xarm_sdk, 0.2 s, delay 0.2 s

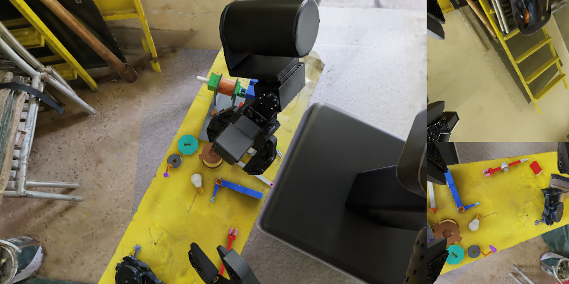R 324 164 244, 11 43 -90, 97 -25 0, 74. L 302 339 337, 81 -51 28, -47 -28 84, 82. Camera 314 268 913, 9 -18 -98, -90 -44 0
right.set_servo_cartesian([324.0, 164.4, 243.7, -180.0, -26.2, 75.4])
right.set_gripper_position(759)
left.set_servo_cartesian([302.4, 338.6, 337.1, 71.6, -27.9, 66.7])
left.set_gripper_position(850)

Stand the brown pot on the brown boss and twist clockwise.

right.set_servo_cartesian([352.9, 152.4, 196.1, -180.3, -23.0, 78.0])
right.set_gripper_position(764)
left.set_servo_cartesian([302.4, 338.6, 337.0, 71.6, -27.9, 66.7])
left.set_gripper_position(848)
